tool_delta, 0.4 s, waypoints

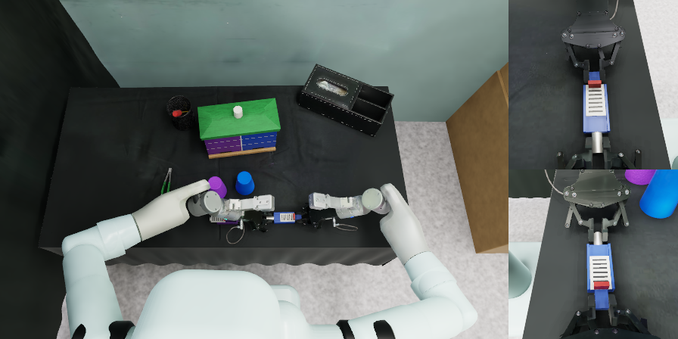R 143 1163 299, -77 64 -1, 0 0 100, 16. L 36 1162 296, 70 71 2, 3 0 -100, 12. Camera 1177, -1 93 37, 100 1 0

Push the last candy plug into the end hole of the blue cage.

R499501499500500500484 L502500502500500500522
